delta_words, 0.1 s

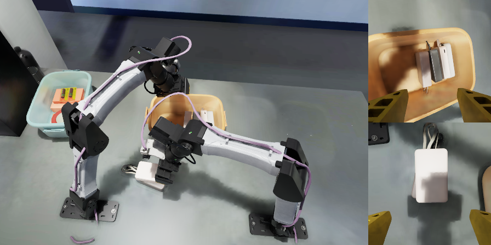R -51 711 318, -38 92 5, 16 1 99, 93. L -10 617 562, 39 87 30, 92 -36 -15, 57. Camera 863, 2 82 57, 100 -3 0

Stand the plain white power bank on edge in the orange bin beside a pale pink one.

R right 5 down 25 away 1 tipnear 1 ccw 1 tipright 4 close 1 L left 1 down 2 away 3 tipnear 2 cw 2 open 1
